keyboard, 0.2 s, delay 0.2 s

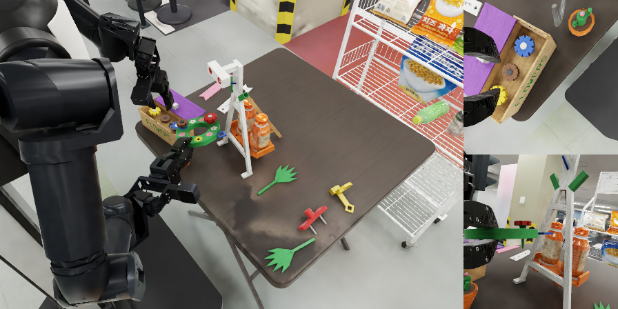R -126 812 699, 40 12 91, 16 97 -20, 16. L -245 862 897, 0 99 17, -99 -2 16, 46. Camera 820, 0 78 63, 100 0 0

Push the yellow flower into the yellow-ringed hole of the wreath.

R> x16 L> a9 f15 w8 q2 l1 z2
